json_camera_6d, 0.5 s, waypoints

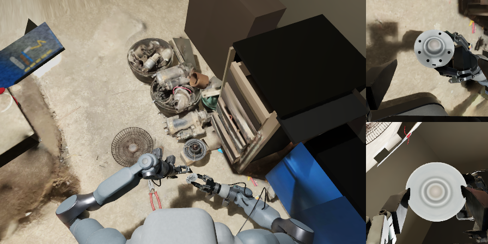R 51 309 1273, -93 -36 8, -24 43 -87, 63. L 9 278 1220, 53 33 78, 83 -38 -41, 92. Camera 1521, -2 -44 -90
{"right": {"position": [0.051, 0.309, 1.273], "rotation": [-0.277, 0.831, 0.482, -0.238, 0.427, -0.872], "gripper": 0.063}, "left": {"position": [0.009, 0.278, 1.220], "rotation": [-0.159, -0.865, 0.475, 0.833, -0.376, -0.405], "gripper": 0.092}}

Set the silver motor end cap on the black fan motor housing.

{"right": {"position": [0.052, 0.308, 1.274], "rotation": [-0.272, 0.829, 0.488, -0.241, 0.432, -0.869], "gripper": 0.051}, "left": {"position": [0.044, 0.302, 1.271], "rotation": [-0.159, -0.866, 0.475, 0.833, -0.375, -0.406], "gripper": 0.093}}
